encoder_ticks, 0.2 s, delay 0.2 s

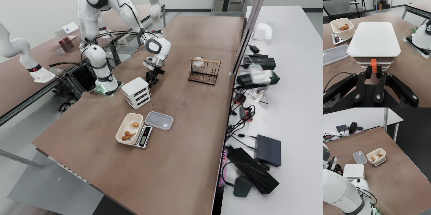R joints 70 24 -48 -132 -10 117 145, 387 44 80, -29 -57 -77, -89 45 0, 15. Camera 880 -602 744, -34 56 -76, 91 41 -10
2847,2317,1503,544,1931,3384,3696,15

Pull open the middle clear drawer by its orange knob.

2834,2375,1543,634,1982,3339,3688,0
